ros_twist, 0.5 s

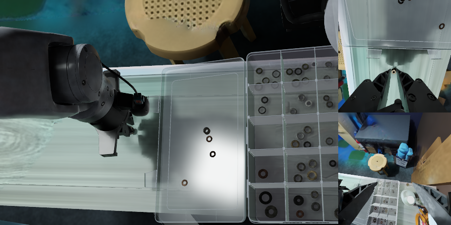R 454 -191 297, 54 11 -83, 15 -99 -4, 82. L 370 169 24, 0 -1 -100, -100 -9 0, 12. Camera 152 -187 866, 27 31 -91, 9 -95 -29

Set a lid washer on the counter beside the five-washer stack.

right_twist: {linear: {x: 0.000, y: 0.000, z: 0.000}, angular: {x: 0.00, y: 0.00, z: 0.00}}
right_gripper: {position: 0.082}
left_twist: {linear: {x: -0.029, y: -0.034, z: 0.031}, angular: {x: -0.06, y: 0.01, z: 0.15}}
left_gripper: {position: 0.020}
